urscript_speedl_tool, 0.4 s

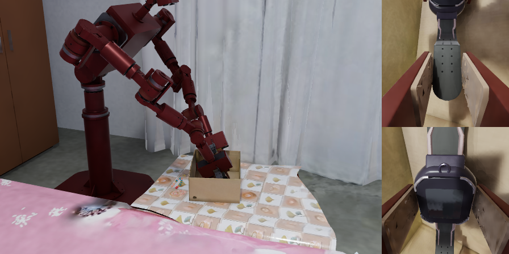R 150 860 1651, 44 85 30, -89 45 2, 43. L 138 827 1752, 34 80 -50, -91 40 2, 20. Camera 905, 0 34 94, 100 0 0

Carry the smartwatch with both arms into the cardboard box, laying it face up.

speedl(in_tool([0.006, 0.001, 0.008, -0.01, 0.00, 0.00]), a=5) # right
rq_move(144) # right
speedl(in_tool([-0.001, -0.001, 0.009, 0.00, 0.00, -0.01]), a=5) # left
rq_move(208) # left
